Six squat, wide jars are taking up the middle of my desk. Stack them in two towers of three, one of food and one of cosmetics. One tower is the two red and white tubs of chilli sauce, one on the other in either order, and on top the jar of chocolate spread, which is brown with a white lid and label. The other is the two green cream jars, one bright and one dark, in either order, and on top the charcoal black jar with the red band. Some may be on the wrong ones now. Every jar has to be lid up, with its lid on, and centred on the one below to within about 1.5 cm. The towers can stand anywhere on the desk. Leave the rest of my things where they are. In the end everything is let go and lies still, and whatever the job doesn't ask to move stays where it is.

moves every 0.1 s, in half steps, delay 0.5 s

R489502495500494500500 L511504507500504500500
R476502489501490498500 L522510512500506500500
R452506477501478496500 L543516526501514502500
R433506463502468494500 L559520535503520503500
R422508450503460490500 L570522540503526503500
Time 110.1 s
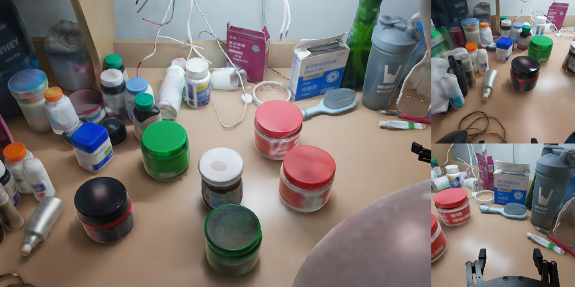C547 R598651394447527581584500555069e638626262 L424649308505556582600499495070e480613201

R413508437503456490500 L576522541503530505500
R414506429503454488500 L574520539503532505500
R415506423503454488500 L570516533505532505500
R416506421504454486500 L566514530505534505500
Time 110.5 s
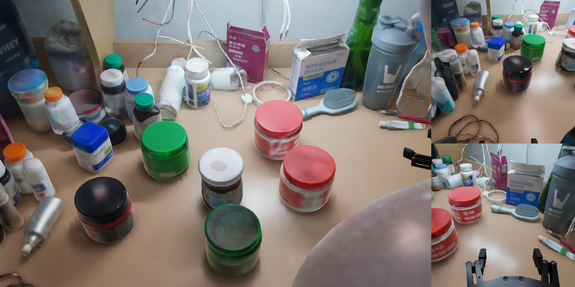C547 R591652391439528574577498564069e641625263 L430652311510556582599500488070e480613202

R418508422504454486500 L564514530505534505500e451494514
R415510425506454487500 L564514530504534507500e447492519
R413512431506454485500 L567516529504536507500
R407518439507454483500 L572518532504536507500
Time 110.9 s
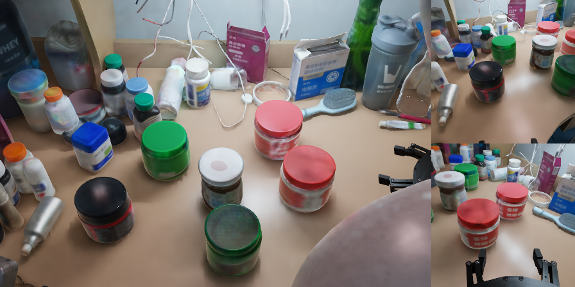C547 R574653378421532553553491584069e647622267 L445656319525555580595504468070e476614203

R402522449507456483500 L575522535504536507500
R397528468507460483500 L584526541506534508500
R394536486509464484500 L589530547506532508500
R405532505508472488500 L584528543507528506500
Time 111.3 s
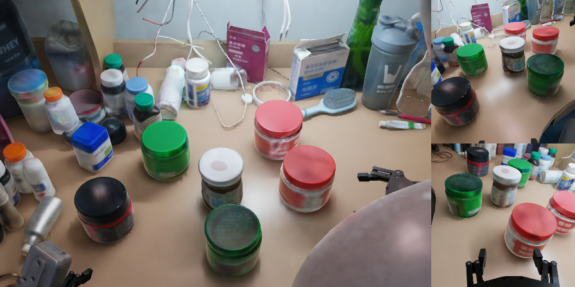C547 R557656362412540526522485596069e653621276 L459659325541553574584510446070e467613207

R414528518506478491500 L574526541505522504500
R437520520505486495500 L552518531503514503500
R457510515503492497500 L533512523504508501500
R479506507 L515506512
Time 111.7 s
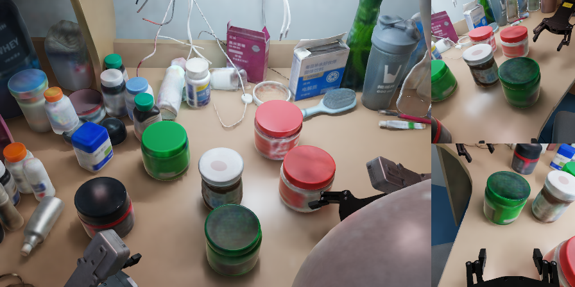C547 R538663352414551502490481598069e652627295 L475665332555554563567516428070e459616215

R491500502 L507502504
hold
hold
hold
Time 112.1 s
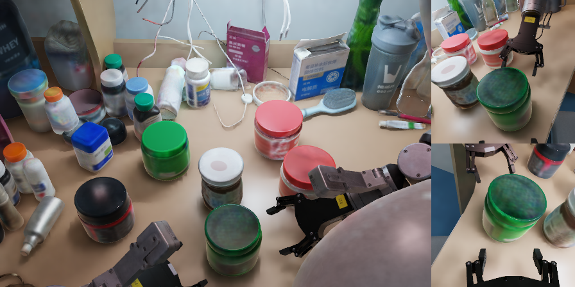C547 R523670354418557492476479595069e641635310 L488670339562554557556521420070e455621223

R490504497 L509504506
R480510497 L517510513
R471508494 L524510519
R463506492 L529508522
R471502494 L524504517
R480500497 L516500511
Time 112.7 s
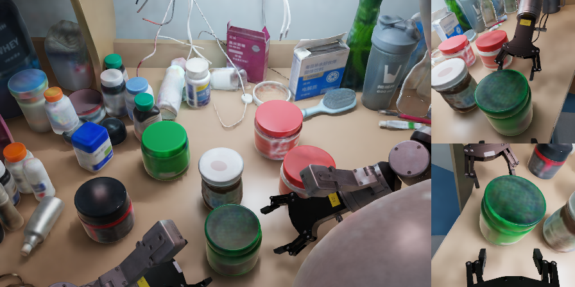C547 R521670355419558491475478594069e638636312 L490670340563553557555521419070e455623225

R488500497 L509500506
R491500495 L509498505
R493498496 L508498502
R493498496 L508500502
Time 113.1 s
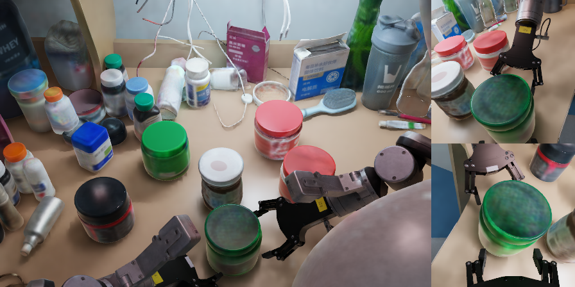C547 R516672353419558491475479594069e634638313 L494672343563553557555521419070e457626228

R493498496499500502493 L508500502500500500494
R493496494499500502493 L508498502500500500494
R493496494499498502488 L510496501498502499489
R492494492499498502488 L513496499498502499489
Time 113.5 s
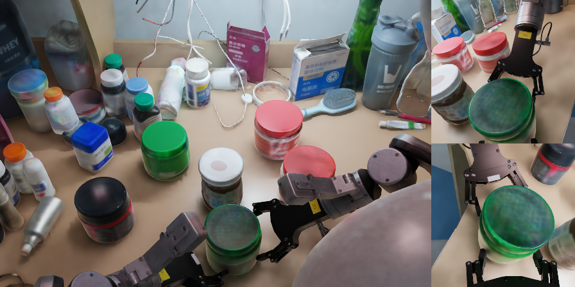C547 R514672353419558491475479594069e633639313 L496672344563553557555521419070e457627229

R491484489499498502489 L513486499501502498490
R489474489 L513476497
R483448487 L507450496
R477428485 L504430495
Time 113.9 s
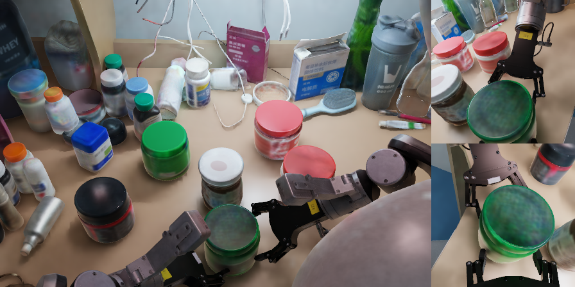C547 R513672353419558492475479594069e632639313 L497672345562554557556521420068e458627229

R461406483 L489410495
R449394482 L479398494
R435392487503496505490 L465398501
R427394493503494505490 L457402505
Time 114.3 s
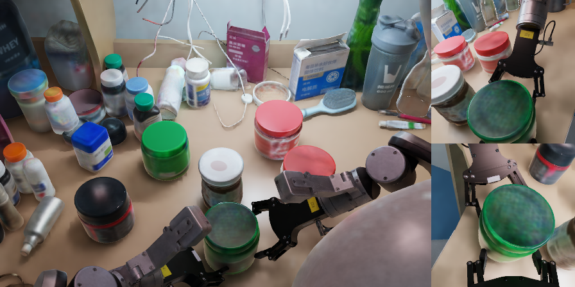C547 R513670353420559492475479595067e631639314 L496670345561555557556521420068e457627229

R427402511502494507490 L456410525
R430412529500494506490 L460420541e435460549
R442430553500494506490e443464580 L472436565e431460570
R452444570501494504490e458454578 L482452582
